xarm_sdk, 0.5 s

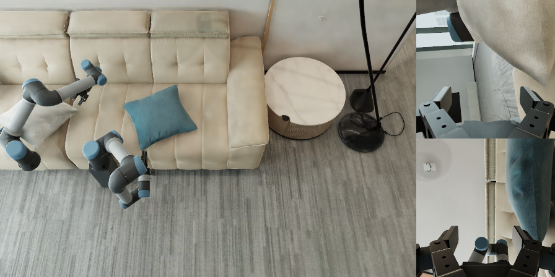R 6 -595 523, 96 3 27, 27 1 -96, 62. L 405 -70 542, -88 45 -18, 13 -13 -98, 78. Camera -966 -1030 2673, 45 0 -89, 0 -100 0
right.set_servo_cartesian([5.6, -595.1, 523.0, -74.1, 0.2, -88.2])
right.set_gripper_position(620)
left.set_servo_cartesian([405.3, -70.1, 541.8, -100.1, 3.0, 62.5])
left.set_gripper_position(776)

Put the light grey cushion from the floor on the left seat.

finish()
